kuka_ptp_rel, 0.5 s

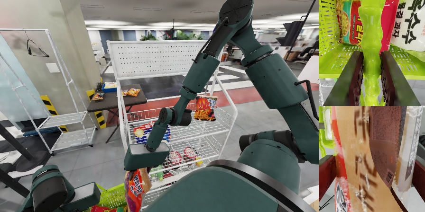R joints 44 87 112 120 29 7 -4, 326 -110 983, 10 39 -91, -21 -89 -40, 58. L joints -122 -102 156 -100 -29 121 118, 404 109 855, -1 0 -100, 31 95 0, 13. Base. Head -39 31. Camera 93 -34 1437, 67 -53 -51, -63 -78 -1

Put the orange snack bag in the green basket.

R: PTP_REL {A1 -30.70, A2 -5.49, A3 13.36, A4 -1.97, A5 -13.09, A6 -28.65, A7 3.12}
R: GRIP(54.3)
L: GRIP(0.0)
